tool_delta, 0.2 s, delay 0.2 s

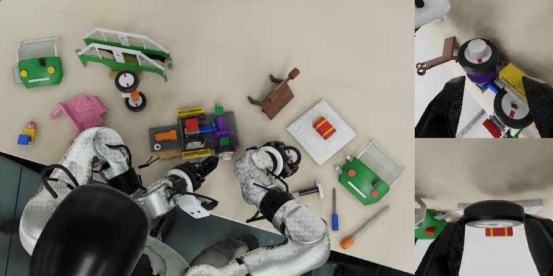R 186 888 236, 59 74 32, -49 1 87, 52. L -5 874 216, 56 60 57, -70 71 -6, 52. Camera 928, 0 95 30, 100 0 0

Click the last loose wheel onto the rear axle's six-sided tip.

R500500500500500500459 L510488506514497489499
